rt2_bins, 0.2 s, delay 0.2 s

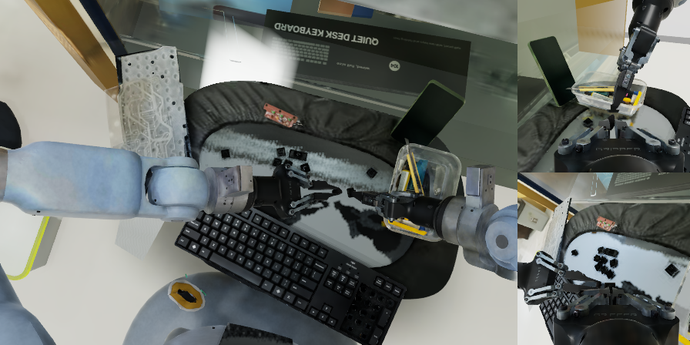R 361 -118 98, 13 72 -68, 37 -68 -64, 4. L 357 -80 93, 27 -84 -46, -95 -31 0, 9. Camera 179 16 1095, 18 4 -98, 24 -97 0

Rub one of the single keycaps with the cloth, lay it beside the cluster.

0 128 140 122 96 111 155 255 120 152 145 128 128 128 255
